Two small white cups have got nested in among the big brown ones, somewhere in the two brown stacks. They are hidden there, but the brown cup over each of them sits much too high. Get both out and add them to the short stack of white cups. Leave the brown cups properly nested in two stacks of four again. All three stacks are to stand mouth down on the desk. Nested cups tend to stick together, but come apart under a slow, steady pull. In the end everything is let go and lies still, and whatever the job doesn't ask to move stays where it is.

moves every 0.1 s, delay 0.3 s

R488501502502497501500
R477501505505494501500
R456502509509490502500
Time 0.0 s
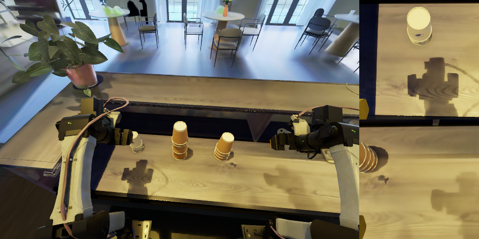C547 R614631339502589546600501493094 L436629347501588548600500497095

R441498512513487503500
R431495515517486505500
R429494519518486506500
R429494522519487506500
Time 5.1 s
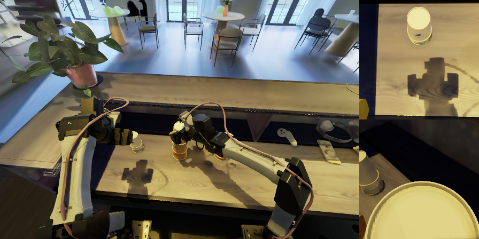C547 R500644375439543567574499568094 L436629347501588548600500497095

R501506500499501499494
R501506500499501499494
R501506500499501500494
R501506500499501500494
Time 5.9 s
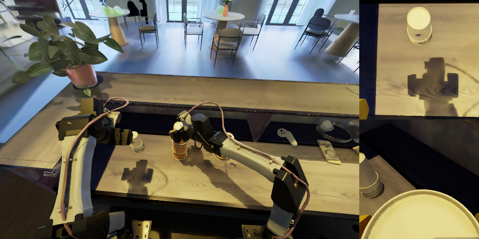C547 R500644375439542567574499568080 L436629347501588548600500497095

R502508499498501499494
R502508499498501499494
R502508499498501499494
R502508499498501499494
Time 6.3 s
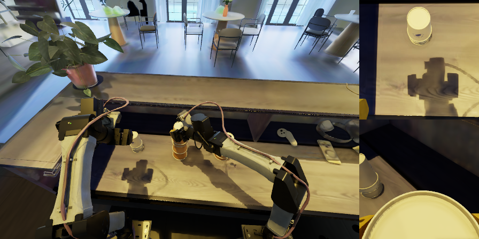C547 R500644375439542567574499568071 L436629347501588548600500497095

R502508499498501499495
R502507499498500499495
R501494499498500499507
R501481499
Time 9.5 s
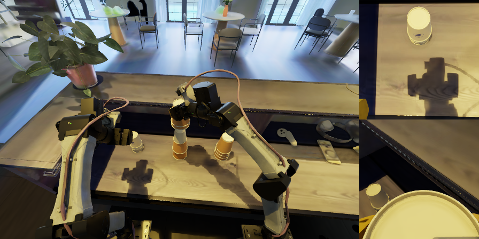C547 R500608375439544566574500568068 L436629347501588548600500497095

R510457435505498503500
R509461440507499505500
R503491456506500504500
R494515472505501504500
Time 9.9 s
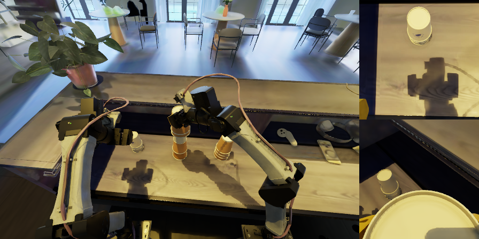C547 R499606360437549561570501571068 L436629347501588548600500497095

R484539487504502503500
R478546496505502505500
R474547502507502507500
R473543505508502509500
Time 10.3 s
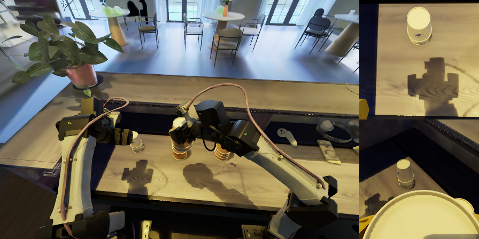C547 R500612346436550558567500574068 L436629347501588548600500497095

R472536505510502511500
R469535506510502511500
R467543507508502510500
R467551507507502508500
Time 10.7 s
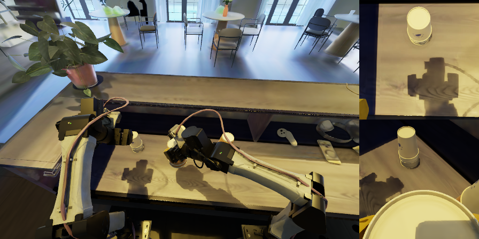C547 R493639344438555556566499575068 L436629347501588548600500497095

R471552506506502508500
R474550505507501508500
R481538506507502509500
R487529507507502509500
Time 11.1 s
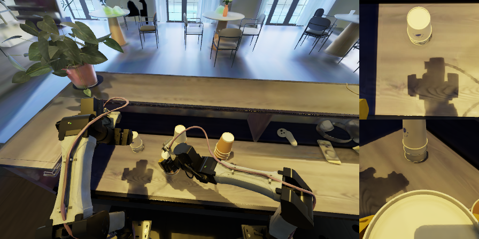C547 R484664343437553556566498575068 L436629347501588548600500497095

R491515507507502508500
R493506507506502508500
R495503505504502505500
R497500504503502503500
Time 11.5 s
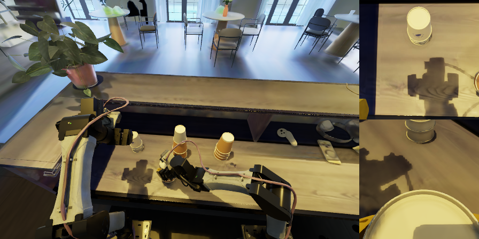C547 R481679343435551557565499576068 L436629347501588548600500497095

R499500503
R500500503
R500500503
R500500503
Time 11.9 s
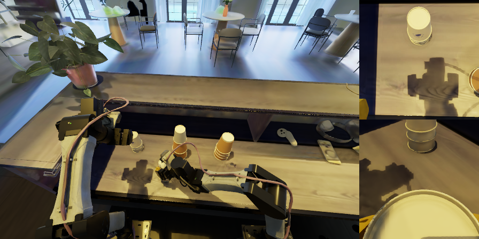C547 R480679344433545558566500575068 L436629347501588548600500497095

R500500503
R500500503
R500500503
hold
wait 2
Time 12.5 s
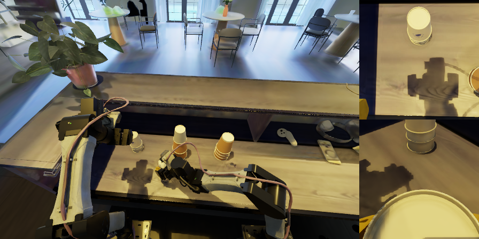C547 R479679344433544559566500575068 L436629347501588548600500497095

hold
hold
hold
R499500499500499500524
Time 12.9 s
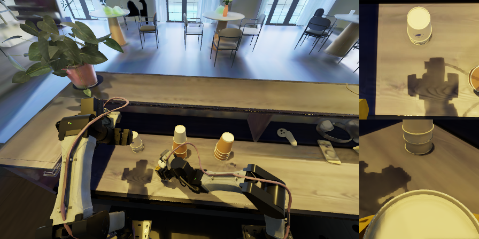C547 R480679345433544560567500574068 L436629347501588548600500497095

R499500499500499500524
R499500499500499500514
hold
hold
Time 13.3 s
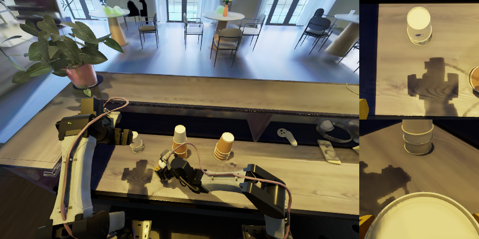C547 R480679345433544561567500574084 L436629347501588548600500497095

R500501498
R510495489499500498500 L515503502504505498489
R520489479 L530505503508510496489
R534476471 L555507506516519493493
R541457470 L573503510523525490500
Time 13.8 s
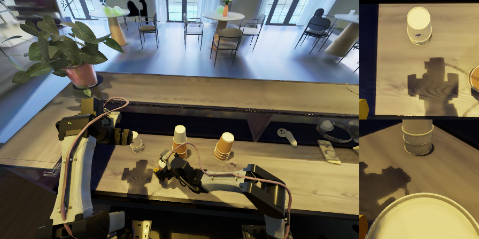C547 R480680344434544560567499574091 L436630347501587548600500496090

R548454487505499508500 L583500514529528487500
R552465502508497512500 L586497519531529485500
R559488520509494513500 L585494523532528484500
R562499533511491514500 L585491524532527483500
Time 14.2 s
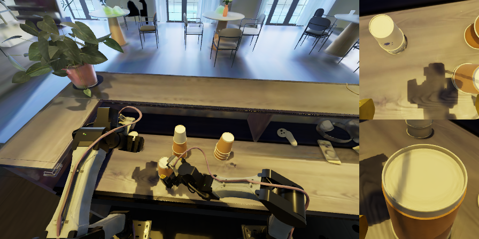C547 R490677336434546559566498575091 L453636347516582554597498475084

R552495541514487518500 L571486523528522485500
R541487544518482521500 L557482520525517486500
R521479539520481520500 L533475517519510489500
R510474530520481517500 L517477513514505492500
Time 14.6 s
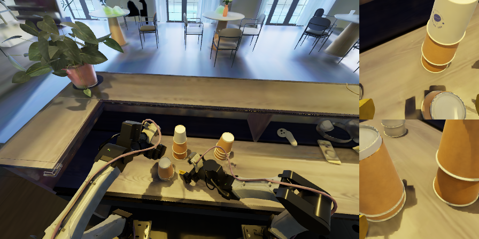C547 R517680346431538562568502574091 L481644350545564562582497443084

R496469511517484513500 L508481508509502495500
R489468501513487509500 L506486504506502496500
R490474496510491505500 L504490502504502497500
R493482497506494503500 L504491501503502497500
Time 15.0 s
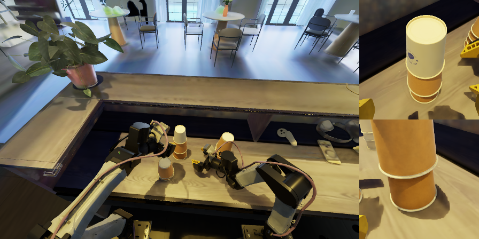C547 R526683359423523559562505579091 L488640354553553566578499438084

R495486499505496502500 L504492501503502498500
R496488500504497502500 L504492501503502498500
R497489500504498501500 L504492501503502498500
R497490500503498501500 L504492501503502498500
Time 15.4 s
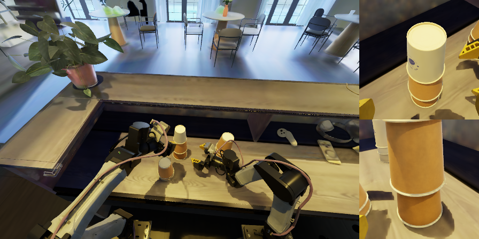C547 R525678359418515555556503583091 L488639355554551567578499438084

R497491500503498501500 L504492501503502498500
R497491500503498501500 L504492501503502498500
R497491500503498501500 L503493501503501498500
R497491500502498501500 L502494501503501498500
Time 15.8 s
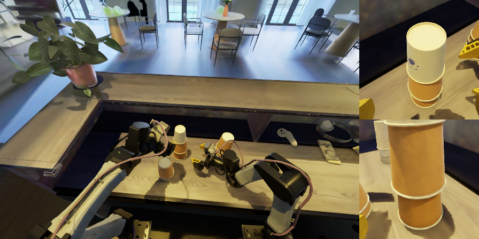C547 R524678359417514555555502583091 L488639355554551567578499438084

R497492500502498501500 L501496501
R497492500502498501500 L501497500
R497492501502498501500
R497492501
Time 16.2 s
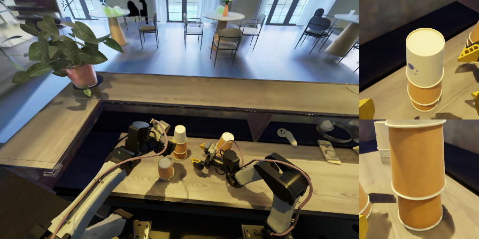C547 R524678359417513554555502583091 L489638355555549567578499437084

R497492501
R497492501
R498492501
R498493501
R499494501
R499495501
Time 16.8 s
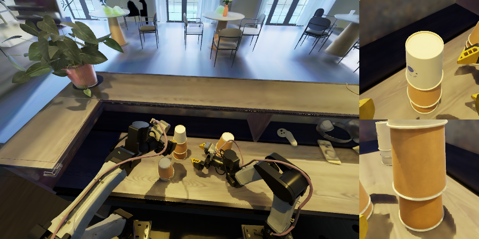C547 R524677359417513554554502584091 L489637355556548568577500437084

R499495501
R500495501
R500496501
R500496501
R500496501
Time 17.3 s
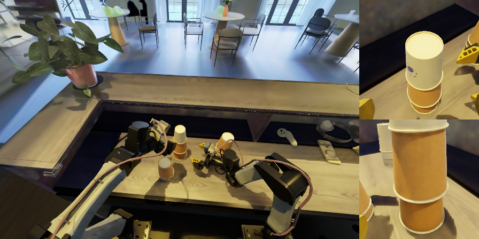C547 R524677359416513553554502584091 L489637355556548568577500437084

R500495501
R500496501
R500496501
R500496501
R487497509 L511506511
R474498517 L522511522
R464503523 L531517532
R464514524497502498500 L533519538
R469520523495503496500 L529511538503497499500
R472520524495504496500 L527502538505496497500
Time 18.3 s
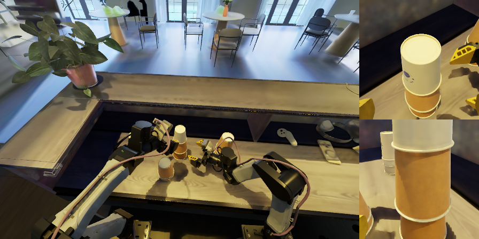C547 R516672362414507551551499586091 L495642359557550565575499434084

R475518523495504497500 L524498536506496497500
R477518522495504497500 L523498534505496497500
R488519514495504497500 L514497524504497497500
R496517505496502497500 L509495514503498497500
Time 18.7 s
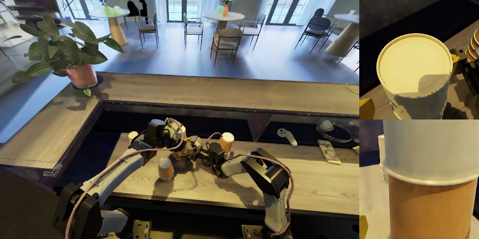C547 R504674369414507550551498586091 L503651368556552564575499434084

R495512496497499497495 L510492505502501496495
R494510495497498497495 L510491504502501496495
R494510495498499497494 L509493503501501497494
R495509496498499498494 L508495503500501497494
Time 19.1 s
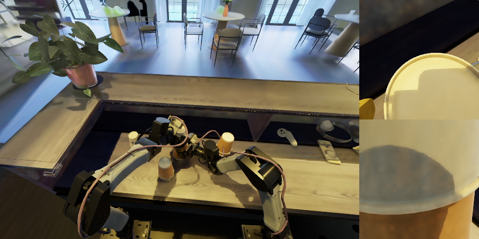C547 R503676373417509555555500584090 L503652373553551568578502438083

R496508497498499498494 L508496502500501498494
R498508498498499498494 L506497502499501498494
R499508499498500498494 L506497503499500499494
R499508499498500498494 L505498503499500499494
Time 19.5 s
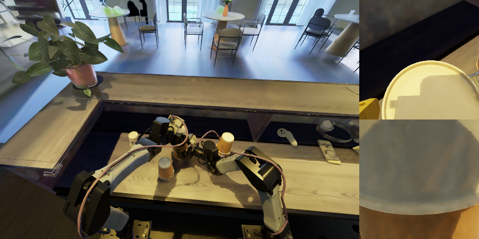C547 R502677372416510554554500584082 L504651374554549568578501437074

R499508500498500498495 L505498504500500499494
R499508499498500498495 L504497504500500499494
R499508499498500498507 L504498504500499499494
R499508499 L503498504500499499494
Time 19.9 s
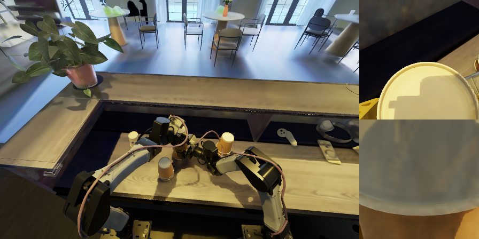C547 R502677372416510554554500584079 L505651373555549567577501436066

R499508500 L503498505500499499494
R499508500 L503498505500499499495
R499508499 L503498505500499499495
R499505499497500498500 L504481506503499497507
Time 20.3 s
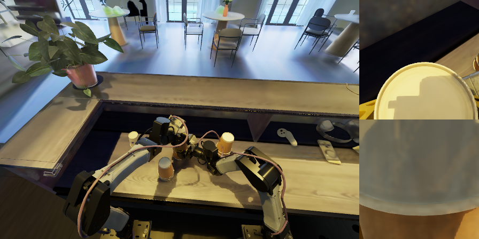C547 R502677372416510554554500584079 L505651373556549567577501436061

R499502499496500497500 L505465508506499495500
R499500499495500496500 L506456509507499494500
R500500499494500496500 L507449509509500493500
R501504498493500495500 L507446508510500492500
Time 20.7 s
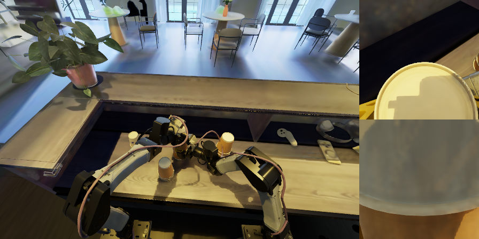C547 R502676372416510553554500584079 L505650373555549567577501436061

R500505496494499495500 L506449506510500492500
R500497496496499497500 L504457503509500494500
R501496497496500497500 L502463500507500495500
R501495497496500497500 L502465499506500495500
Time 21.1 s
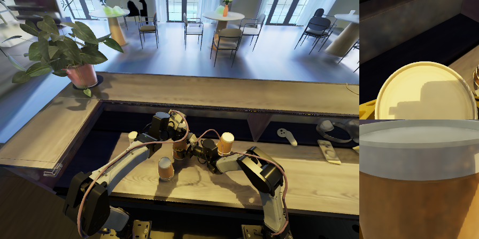C547 R502677373417514553554502584079 L507639376557542571577502436061

R501495497497500497500 L502464499506500495500
R501494497497500498500 L502464498506501495500
R500494498497500498500 L501466498506501496500
R501494498497500498500 L501467497505500496500
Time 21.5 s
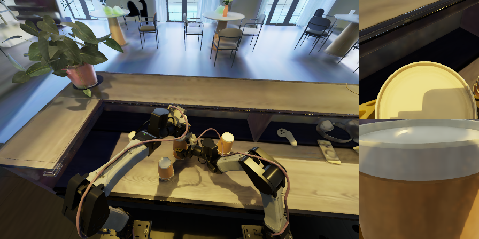C547 R502676372417517553554503584079 L507632377558537573577503437061

R501493498497500498500 L500468497505500496500
R501493498497500498500 L499469497505500496500
R501492498497500498500 L499470496504500496500
R500492498 L499475496503500497500
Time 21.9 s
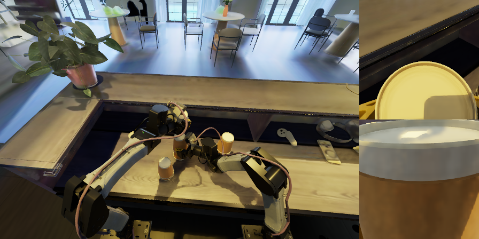C547 R502676372417519552554503584079 L508626377559532574577504436061

R501491498 L499480496
R500492499501500501500 L498487495497500501500
R500493499503500502500 L497491495492500504500
R500494499504500504500 L497493495489499506500
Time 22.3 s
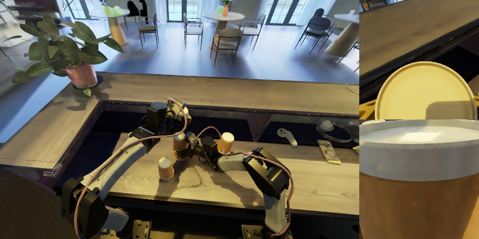C547 R502676372417522552554504584079 L508621377560528575577504436061

R500495499506500504500 L497501496486499508500
R500497499506500505500 L497513496483499510500
R500501499505500504500 L496519495481499511500
R499502499504500503500 L496518495485499509500
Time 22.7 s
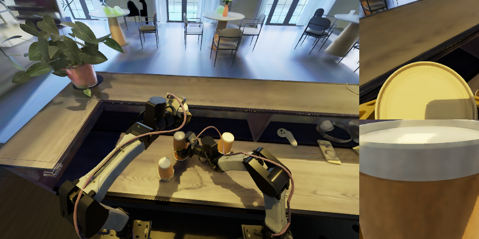C547 R502673372417518553554503584079 L507614376560532574577504436061

R499501499502500502500 L496514494490499506500
L496513495493499504500
R500503499 L498509497495499503500
R501503499 L498506499497499502500
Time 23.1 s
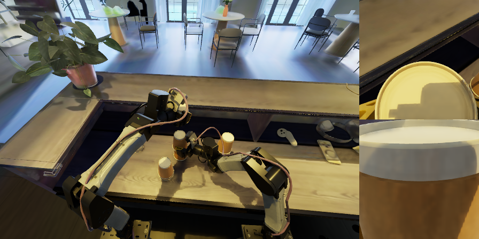C547 R502672372416513553554501584079 L507616375557545569577501436061

R501504499 L499504500
R501504499 L499503500
R501504499 L499503500
R501504499 L499503500
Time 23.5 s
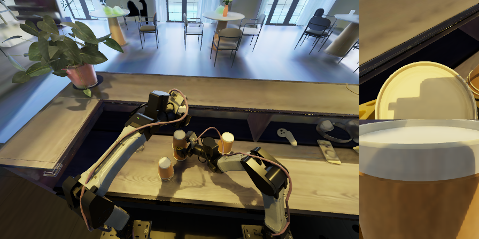C547 R502672372416512553554501584079 L506618375556547568577500436061

R501504499 L499503500
R501504499 L499503500
R501505499 L499502500
R501505499
R501505499
R501505499
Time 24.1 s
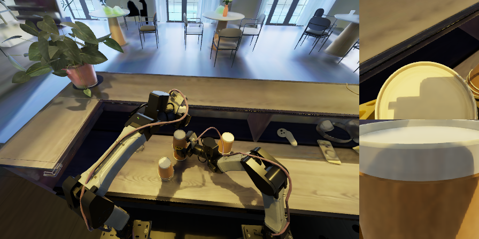C547 R502671372416512553554500584079 L506618374556548567577500436061

R500504499 L501498502
R500503500 L501499501
R500502500
R500503500
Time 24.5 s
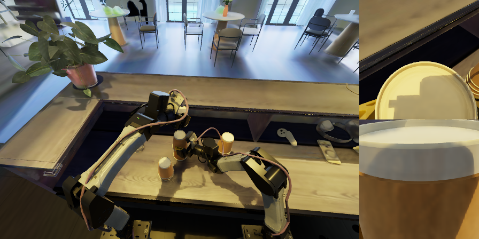C547 R502672372416512553554500584079 L506618374556549567577500436061

R500503500
R500503500
R500502500
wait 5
L490502493
L480504486
L465509489500494500500
L454506494503489499500
L443508505505483498500
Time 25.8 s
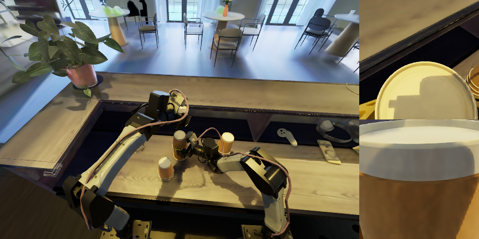C547 R502672372416512553554500584079 L506620374555549567577500437061

L436514513506479498500
R500485501 L431518518506477498500
R499469501500500500500 L430519520506476498500
R499442501 L431516519507476498500
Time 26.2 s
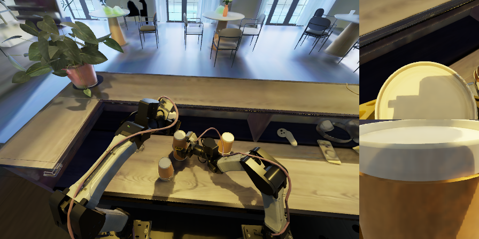C547 R502672372416512553554500584079 L492625372547551572584500446061

R499412502503500502500 L431514519508476498500
R499392501505500504500 L431515519508476498500
R500393499504500503500 L430516520508476499500
R498421492 L433516518508477499500
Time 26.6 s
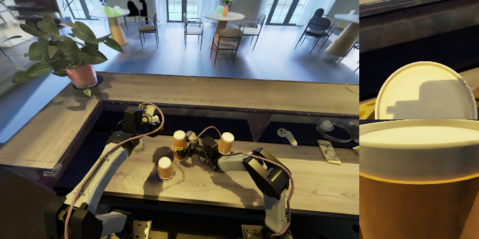C547 R502666372417516553554502584079 L466637377524551583596500472061

R495447486497500498500 L437516518508479500500
R488479474496500497500 L451513515506483500500
R483496466496501497500 L463509512505487500500
R476507455 L480498508505493500500
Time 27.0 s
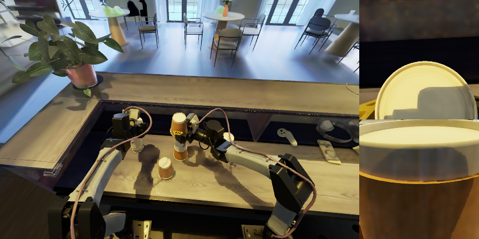C547 R500638372416508553553499585079 L447644381505548588600500494061

R472513447500503501500 L490492504506497500500
R471521448502504503500 L495493502504498500500
R473522454504505505500 L496496501503499500500
R483515473505507507500 L496497500
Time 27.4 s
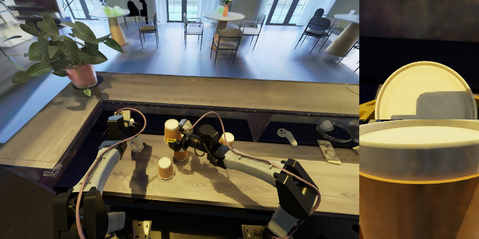C547 R490644356414517549549501587079 L437647384494545589600501506061

R489514487505507507500 L496498499
R498501501504507506500 L496498499
R502487508504506506500 L496498499
R504478510504505507500 L496498499
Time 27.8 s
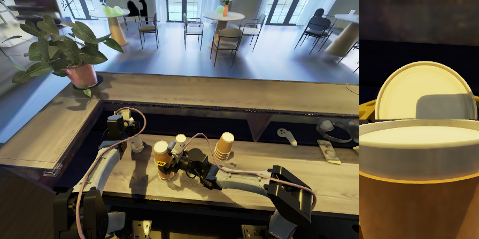C547 R481656340414517547548500588079 L436647385494544590600500507061

R503479508504503506500 L496498499
R503481507503503505500 L496498499
R502483506503503505500 L497499499
R502484506503502504500 L498499499
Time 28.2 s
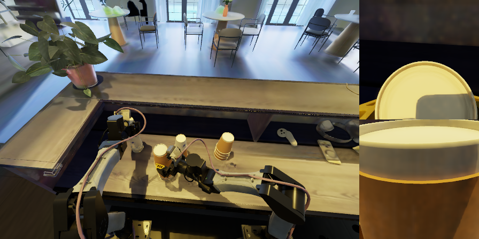C547 R481657341415515550551500586079 L436647385494544590600500507061

R502484506503502504500
R502485506502502504500
R502485505502502504500
R502485505502502504500
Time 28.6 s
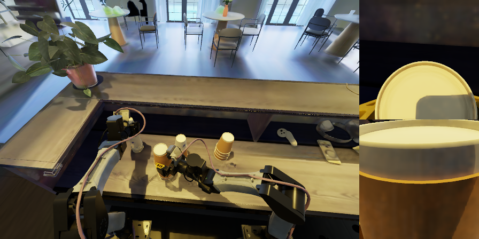C547 R481657341415514551551500586079 L436647385493543590600500507061

R502485505502502504500
R502485505502502504500
R502485505503502504500
R502486505502502503500
R501487503502501503500
R501489503502501502500
R501489503502501502500
R501488503502501502500
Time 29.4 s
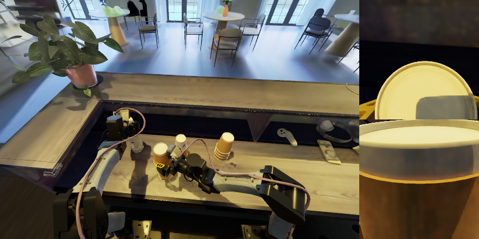C547 R481656341415513551552500586079 L436646385493543590600500507061

R501489503502501502500
R501489503502501502500
R501489503502501502500
R501489503502501502500
R501489503502501502500
R501489503
R501489502
R501490501
R501492501
R500492500
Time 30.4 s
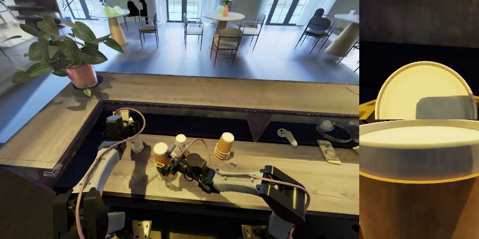C547 R481655341415512552552500585079 L436646385493543590600500507061

R500492500
R500492500
R500492500
R500492500
R501493500
R501493500
R501494500
R501495500
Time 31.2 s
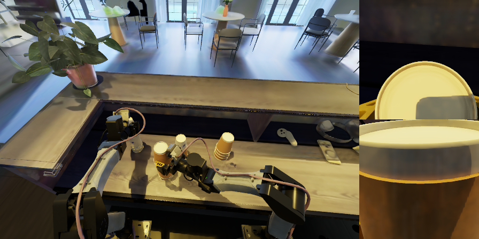C547 R481655342416512552553500585079 L436646385493543590600500507061

R501496500
R501496500
R501496500
R501496500
R501496500
R504507499 L502513503
R507519498 L503525505499500500500
R507529498 L504532505
